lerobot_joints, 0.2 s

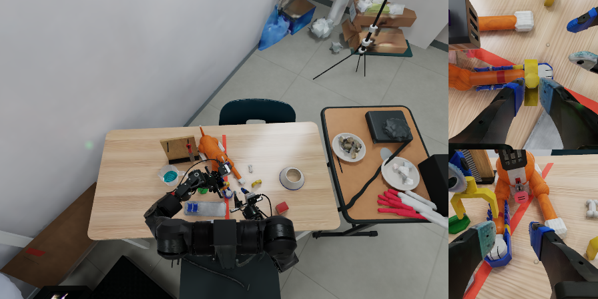R joints -12 14 -26 64 15 8 33, 270 -61 83, 89 43 -18, 40 -90 -17, 31. L joints -32 -28 53 83 -42 -24 50, 297 7 113, 19 -54 -82, -90 -43 7, 13. Camera -122 -6 1276, 46 1 -89, -2 -100 -1
{"right_j1.pos": -11.6, "right_j2.pos": 13.5, "right_j3.pos": -26.0, "right_j4.pos": 64.3, "right_j5.pos": 15.3, "right_j6.pos": 7.7, "right_j7.pos": 32.6, "right_grip.pos": 33, "left_j1.pos": -31.7, "left_j2.pos": -28.2, "left_j3.pos": 53.4, "left_j4.pos": 83.1, "left_j5.pos": -41.7, "left_j6.pos": -24.0, "left_j7.pos": 49.9, "left_grip.pos": 14}

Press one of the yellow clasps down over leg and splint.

{"right_j1.pos": -12.8, "right_j2.pos": 17.2, "right_j3.pos": -24.1, "right_j4.pos": 64.7, "right_j5.pos": 16.2, "right_j6.pos": 7.9, "right_j7.pos": 30.8, "right_grip.pos": 75, "left_j1.pos": -30.4, "left_j2.pos": -30.3, "left_j3.pos": 51.9, "left_j4.pos": 79.9, "left_j5.pos": -38.2, "left_j6.pos": -25.5, "left_j7.pos": 41.1, "left_grip.pos": 0}
